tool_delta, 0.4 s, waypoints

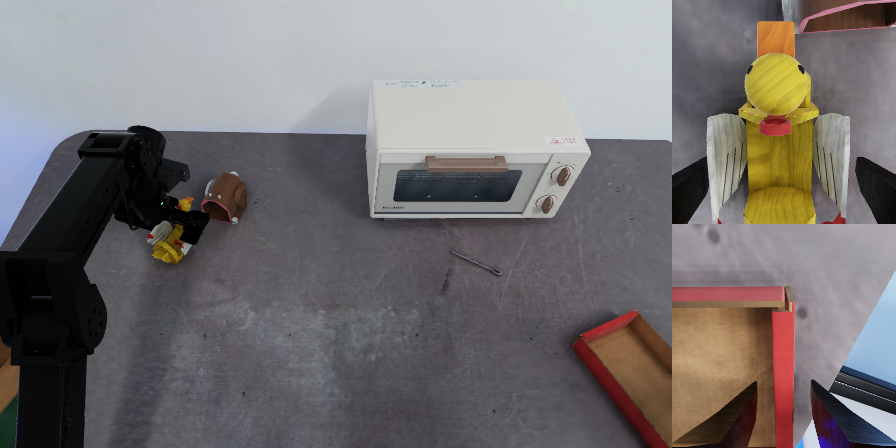R 542 717 128, -1 100 -1, 38 0 -92, 31. L -297 698 520, 6 99 16, 94 0 -34, 87. Camera 739, 1 79 62, 100 -1 0

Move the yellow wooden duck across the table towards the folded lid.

R501500466500500500501 L502498513501501500444
